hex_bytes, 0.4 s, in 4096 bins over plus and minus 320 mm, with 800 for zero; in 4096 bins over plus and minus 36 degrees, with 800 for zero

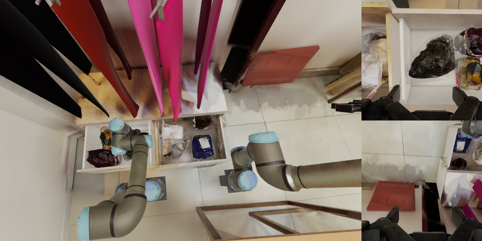R 660 662 294, -4 88 48, -99 2 -13, 88. L -351 1221 308, -1 100 8, -100 0 -9, 88. Camera 1764, 0 95 32, 100 0 0

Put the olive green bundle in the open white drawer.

8008008008008008000007B08338D480080D7FF000
